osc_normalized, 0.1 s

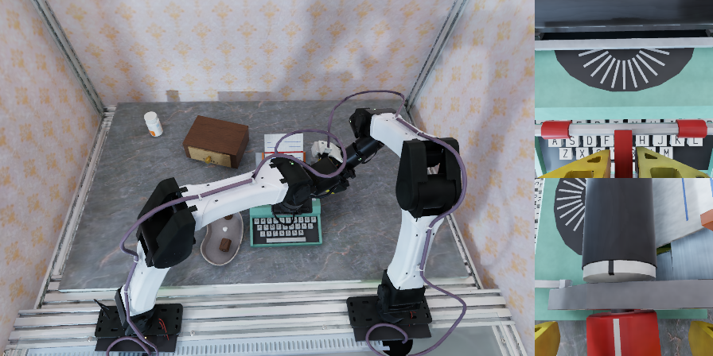R 348 -176 101, -12 64 -76, 99 0 -16, 70. L 248 -65 127, 37 0 -93, 0 -100 -1, 9. Camera -161 14 866, 56 -3 -83, -4 -100 1

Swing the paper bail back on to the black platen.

[-0.002, -0.036, 0.045, 0.000, 0.000, 0.000, -0.50, 0.072, 0.000, 0.017, -0.002, -0.034, -0.001, 0.85]
